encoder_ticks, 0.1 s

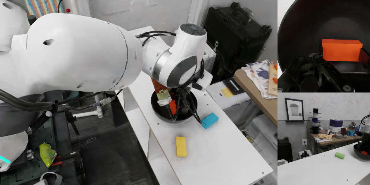R joints -54 50 54 -108 -54 128 34, 620 -45 327, 0 0 -100, 11 99 0, 63. Camera 339 -445 974, 20 61 -77, 95 -31 0
1435,2618,2667,822,1434,3509,2432,63

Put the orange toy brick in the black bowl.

1443,2624,2663,835,1436,3504,2424,23
